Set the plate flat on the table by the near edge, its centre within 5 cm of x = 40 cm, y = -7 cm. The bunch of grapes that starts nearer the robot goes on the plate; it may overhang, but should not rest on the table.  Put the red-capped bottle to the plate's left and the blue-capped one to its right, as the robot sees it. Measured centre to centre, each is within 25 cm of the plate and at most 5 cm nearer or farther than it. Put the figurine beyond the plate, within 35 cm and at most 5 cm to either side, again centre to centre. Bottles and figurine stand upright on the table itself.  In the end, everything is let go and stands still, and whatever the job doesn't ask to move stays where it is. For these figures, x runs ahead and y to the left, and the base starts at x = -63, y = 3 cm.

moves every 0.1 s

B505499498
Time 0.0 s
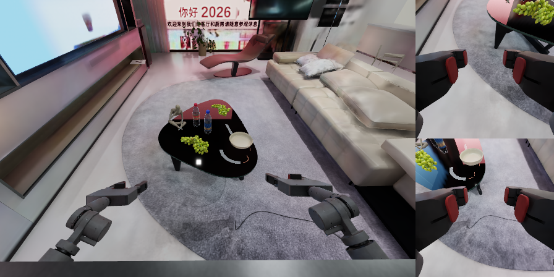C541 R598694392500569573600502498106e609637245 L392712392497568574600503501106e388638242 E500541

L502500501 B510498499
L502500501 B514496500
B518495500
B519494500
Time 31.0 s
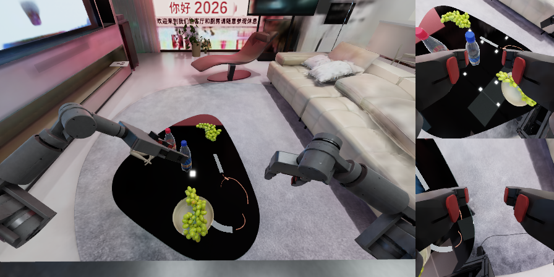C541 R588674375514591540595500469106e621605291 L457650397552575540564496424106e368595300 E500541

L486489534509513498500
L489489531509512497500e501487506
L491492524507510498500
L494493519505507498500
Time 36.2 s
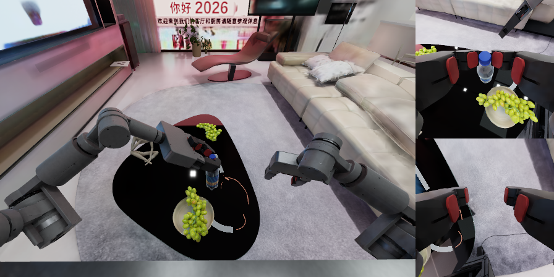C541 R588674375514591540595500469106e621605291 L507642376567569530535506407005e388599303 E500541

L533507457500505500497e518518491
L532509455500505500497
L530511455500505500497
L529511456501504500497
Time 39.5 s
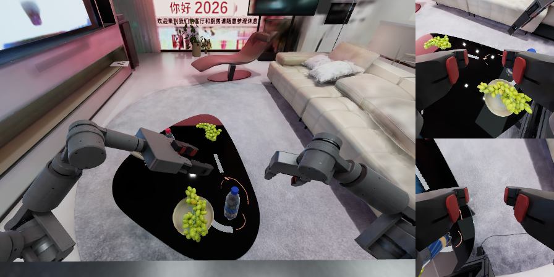C541 R588674375514591540595500469106e621605291 L487641377560568542553506415106e385611294 E500541

L454504545500489500500
L453502547500488500500
L453503546500488500500
L453503546500488500500
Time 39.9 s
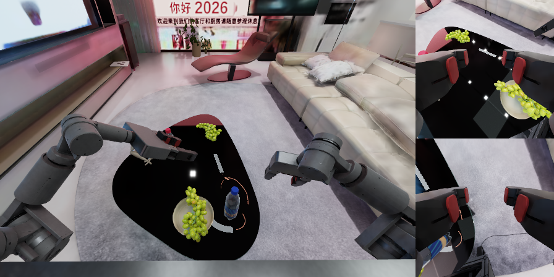C541 R588674375514591540595500469106e621605291 L467643397552568552567505426106e380608294 E500541

L452503546500489500500
L453503546500489500500
L454502546500489500500
L454502546500488499500
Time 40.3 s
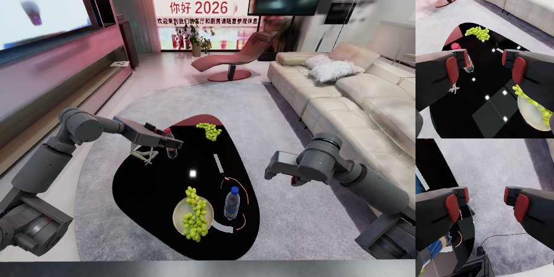C541 R588674375514591540595500469106e621605291 L448644417543568559578505438106e377604297 E500541

L458501542500489499500
L464501536500491500500
L471500529500493500500
L477500523500494500500
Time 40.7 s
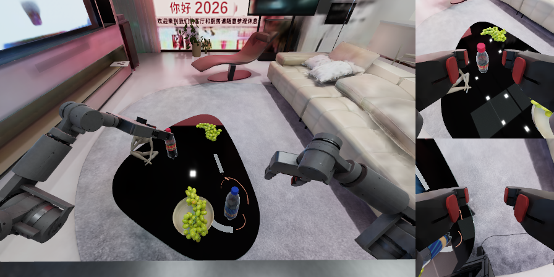C541 R588674375514591540595500469106e621605291 L432646431535568564585505448106e377599300 E500541

L489499512
L497499504
hold
hold
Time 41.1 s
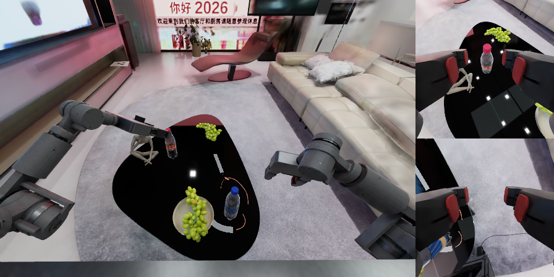C541 R588674375514591540595500469106e621605291 L430645433533568565586505450106e378598301 E500541

hold
L505507507
L509514514
L512517518
L513517519
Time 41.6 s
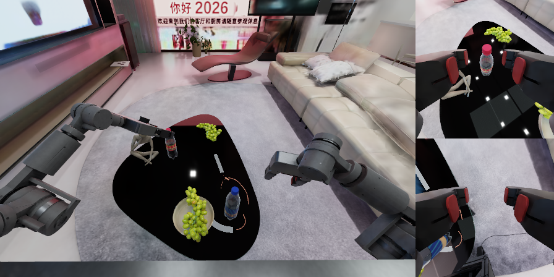C541 R588674375514591540595500469106e621605291 L434651439533568565587504451106e381596303 E500541

L512515517
L510512514
L507508511
L506506508
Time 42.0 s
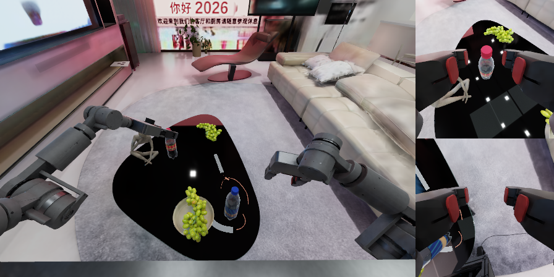C541 R588674375514591540595500469106e621605291 L437656444533568565587505451106e386592306 E500541

L503503504
hold
hold
hold
L500500499500500500460
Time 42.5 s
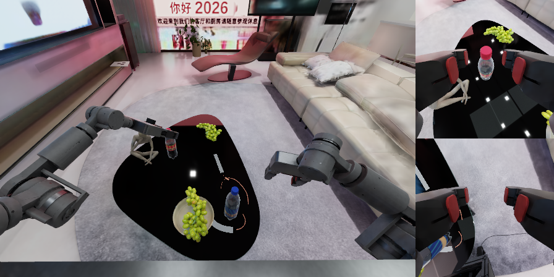C541 R588674375514591540595500469106e621605291 L438657445533568565587505450080e387592306 E500541

L500499498500500500460
L499500499500500500460
L500501499500500500460
L500501499500500500479
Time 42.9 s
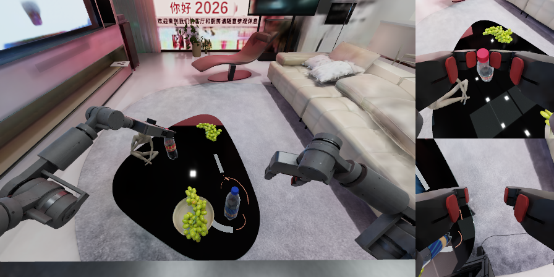C541 R588674375514591540595500469106e621605291 L438657444534568565586505450006e387592306 E500541

hold
hold
hold
L500492497
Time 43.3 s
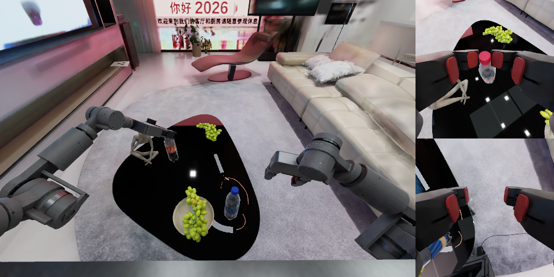C541 R588674375514591540595500469106e621605291 L439656443534568565586505450005e387592306 E500541

L500484494
L500480493
L499479492
L499489495
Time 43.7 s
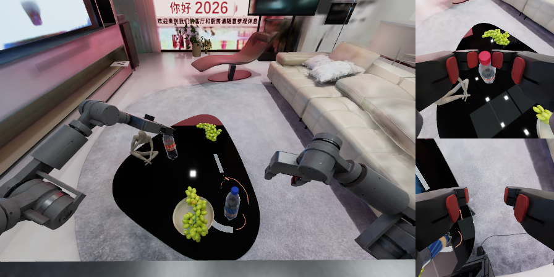C541 R588674375514591540595500469106e621605291 L439648441534568565586505450005e385593305 E500541

L499497499
hold
hold
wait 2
L500500488501505500497
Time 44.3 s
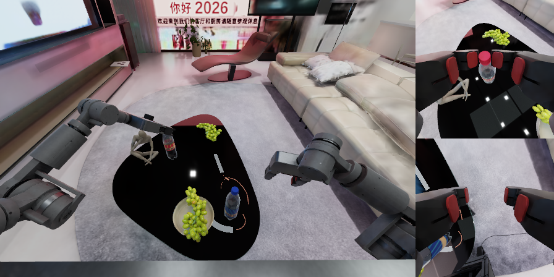C541 R588674374514591540595500469106e621605291 L439648440535568565586505449005e383593305 E500541

L500500476501509500497
L498502464500512500497
L498503456501515501497
L498503451501517501497
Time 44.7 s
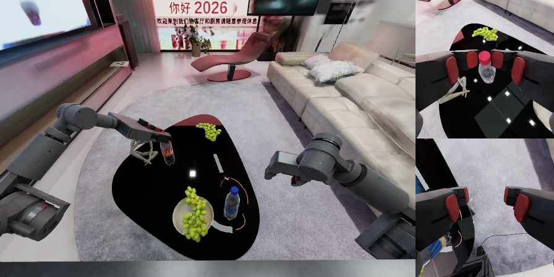C541 R588674375514591540595500469106e621605291 L438647424546567558574507433004e373598299 E500541

L498503450501517500497
L498502449501518500497
L499501449501518500497
L499501448501518500497
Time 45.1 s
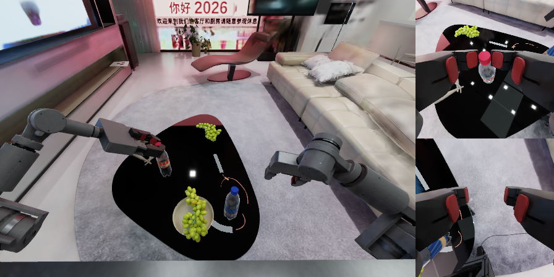C541 R588674375514591540595500469106e621605291 L437648403559567545554509416004e361601291 E500541

L499501448501518500497
L499501448501518500497
L499500449501518500497
L499500449501518501497
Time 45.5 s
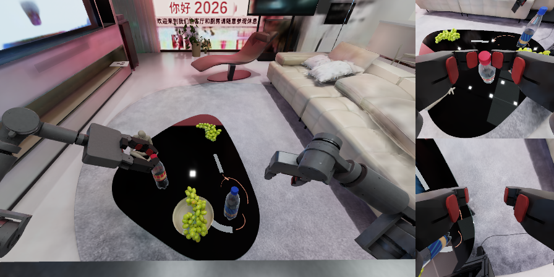C541 R588674375514591540595500469106e621605291 L437648381569566529530511405004e353600287 E500541

L498501449501518501497
L499500449501518500497
L499500449501517500497
L499500449501517500497
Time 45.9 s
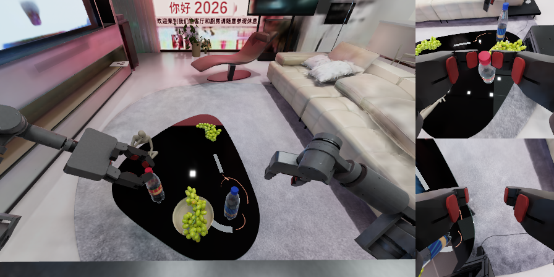C541 R588674375514591540595500469106e621605291 L436648360574566512504513401004e349598284 E500541

L499501449501518500497e498501498
L499506458501516500497e502502500
L499511467501514500497
L500517480501508500497
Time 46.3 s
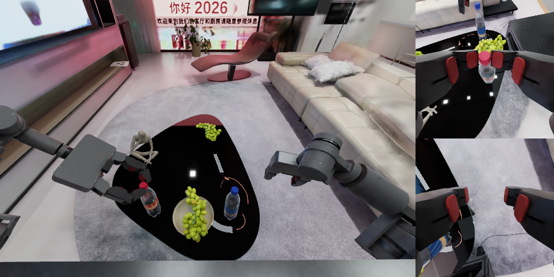C541 R588674375514591540595500469106e621605291 L435651345574567497483514402003e349599283 E500541

L500521489
L500518495
L500513498
L500506500
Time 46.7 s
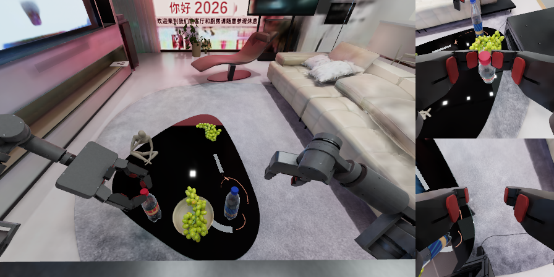C541 R588674375514591540595500469106e621605291 L435657343574567496482514403003e349602281 E500541

L500502499
hold
hold
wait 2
L500501500500500500540
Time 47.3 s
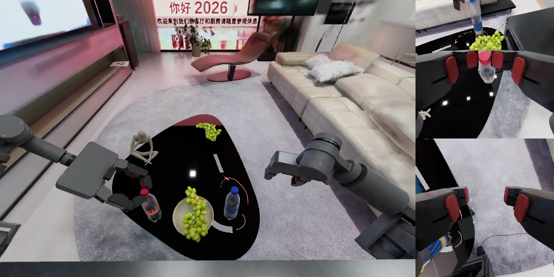C541 R588674375514591540595500469106e621605291 L435657343574567496482514403015e349602281 E500541

L500500500500500500540
L500500500500500500540
L500500500500500500540
L499499500500500500540
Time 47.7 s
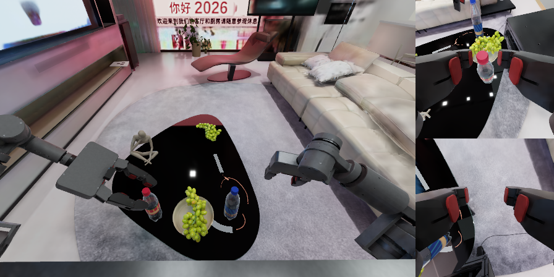C541 R588674375514591540595500469106e621605291 L435657342575566496482514403089e349602281 E500541

L499498500500500500527
L496489500500500500512
L493481501
L488469502
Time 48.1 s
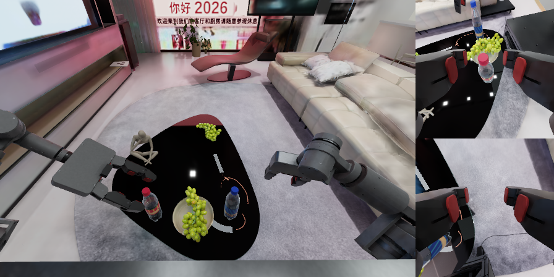C541 R588674375514591540595500469106e621605291 L433651343575566496482515403106e348599282 E500541

L485461502
L481461512500497500500
L479465520500494500500
L483478524499488500500
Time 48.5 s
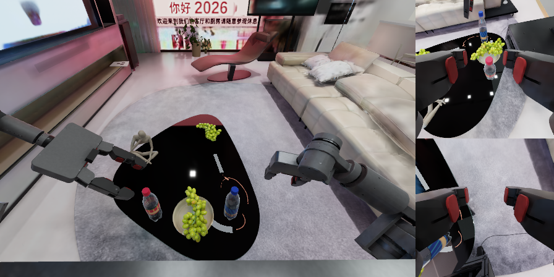C541 R588674375514591540595500469106e621605291 L426636349575566501489514402106e344591285 E500541

L488490524499483500500
L490499526499481500500
L489503529499481500500
L489505532499481500500
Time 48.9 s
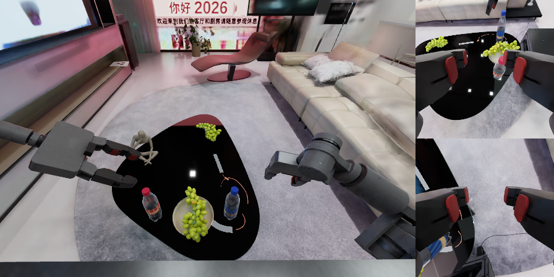C541 R588674375513591540595500469106e621605291 L422635360572566520515513402106e342595279 E500541

L490506533498481500500e504516491
L490506533498481500500e506516493
L490506533499481499500
L490506533499481499500
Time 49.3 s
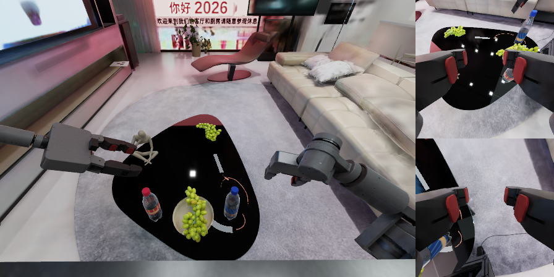C541 R588674375513591540595500469106e621605291 L417637374564567538543511410106e343600275 E500541

L490506533499481500500
L490505534499482500500
L490506533499482500500
L490506534499481500500
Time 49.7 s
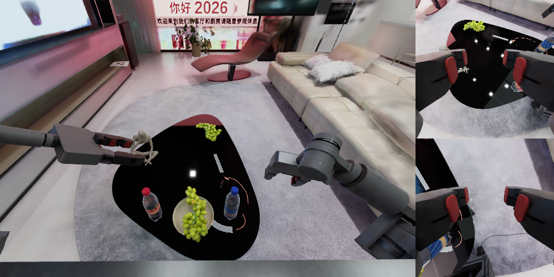C541 R588674375513591540595500469106e621605291 L412639388551567553566509425106e347605275 E500541

L489505534499481500500
L490505533499481500500
L490505533500481500500
L489504534500482500500
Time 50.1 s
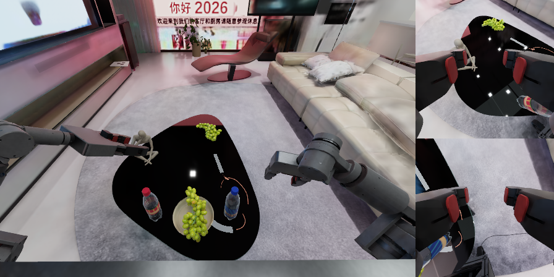C541 R588674375513591540595500469106e621605291 L408642402535568564584508446106e355609280 E500541

L490504534499481500500
L490504534499481500500
L488503534499481500500
L490503534499481500500
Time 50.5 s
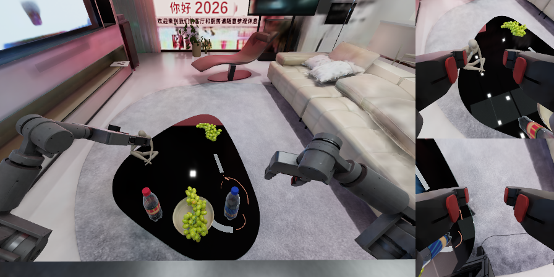C541 R588674375514591540595500469106e621605291 L404644416517569570596506471106e367609288 E500541

L491503534499482500500
L492503531500484500500
L493501527500485500500
L495501521500488500500
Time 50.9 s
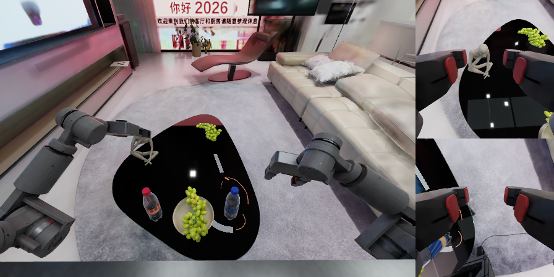C541 R588674374514591540595500469106e621605291 L401646428500570571600506494106e379606296 E500541

L494501517500491500500
L498500510500495500500
L500499503
hold
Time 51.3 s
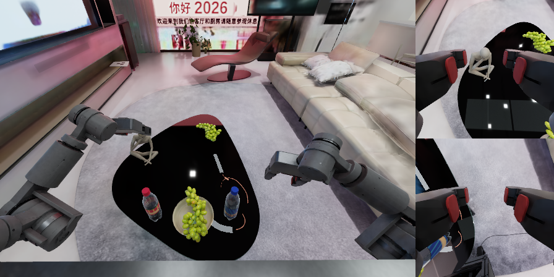C541 R588674375514591540595500469106e621605291 L400646432496570571600506500106e383603299 E500541

hold
hold
L499507508
L498514516
L498517521
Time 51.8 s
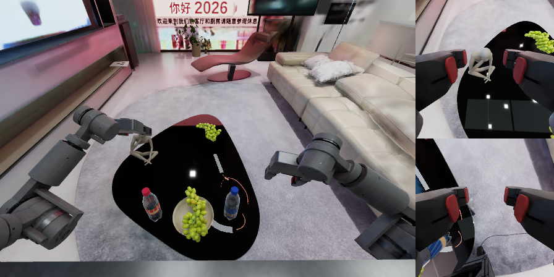C541 R588674375514591540595500469106e621605291 L399650436495570571600507500106e384602300 E500541

L499518523
L499514520
L499512517
L500508513
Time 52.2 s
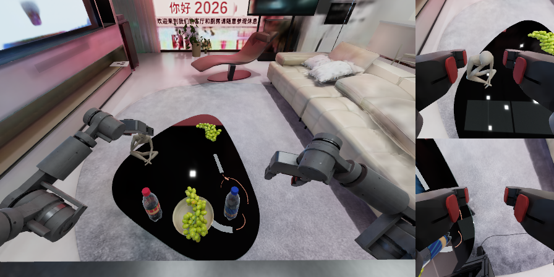C541 R588674374514591540595500469106e621605291 L398656443495570571600507500106e386599302 E500541

L500507510
L500503505
hold
hold
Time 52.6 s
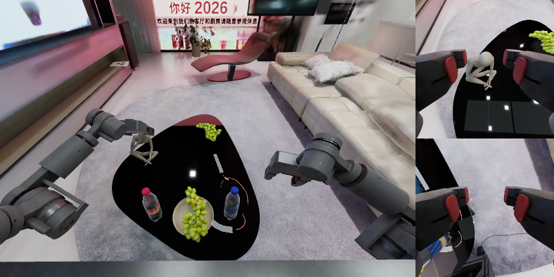C541 R588674374514591540595500469106e621605291 L398658445495570571600507500106e386598303 E500541

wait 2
L501499497500500500460
L502497495500500500460
L502498497500500500460
L501501499500500500460
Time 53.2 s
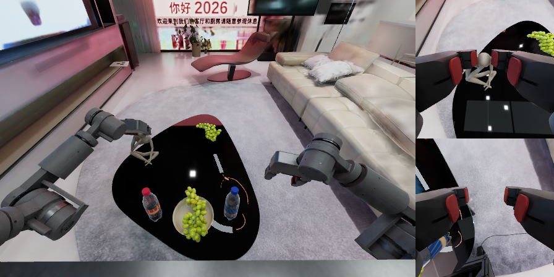C541 R588674374514591540595500469106e621605291 L399657444496570571600506500023e386598302 E500541

L500501499500500500474
L499500500
L499501500500500500494
L500500500500500500495
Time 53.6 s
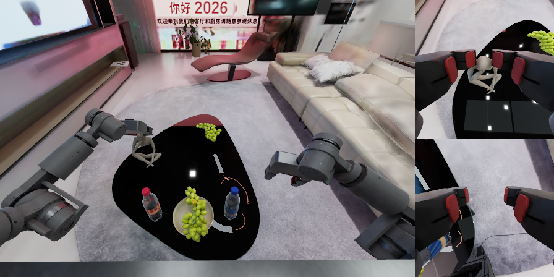C541 R588674374514591540595500469106e621605291 L399657444496570571600506500014e386598302 E500541

L503492499
L505485498
L507480497
L508477497
